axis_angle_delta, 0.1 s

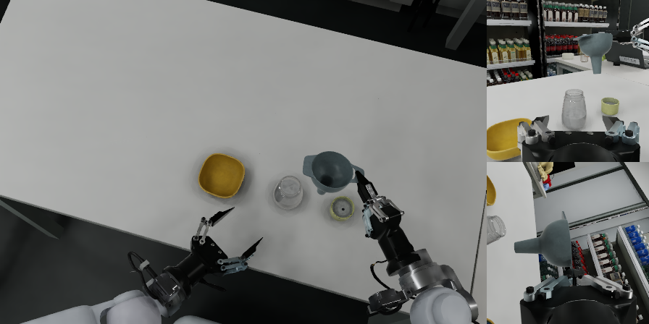R 528 -71 198, 77 63 -9, 23 -15 96, 2. L 401 107 90, 84 -48 -26, -50 -87 0, 82. Camera 151 36 1272, 30 9 -95, 29 -96 0

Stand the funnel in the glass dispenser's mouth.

right position: -0.8 4.7 0.1; rotation: -0.10 -0.88 0.46 10.7; gripper: 0.0
left position: 0.0 0.0 0.0; gripper: 8.3
